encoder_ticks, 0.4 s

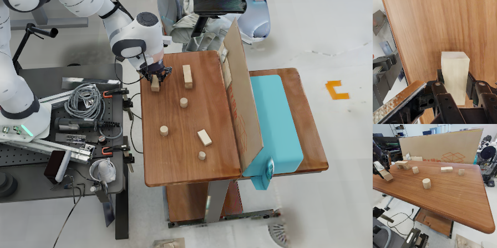R joints 21 19 -3 -138 3 158 115, 475 147 34, 1 1 -100, 99 -17 1, 30. Camera 550 -757 1226, 3 51 -86, 100 -5 0
2282,2260,2012,475,2078,3846,3356,30

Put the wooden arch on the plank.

2269,2318,2015,729,2065,3638,3242,0
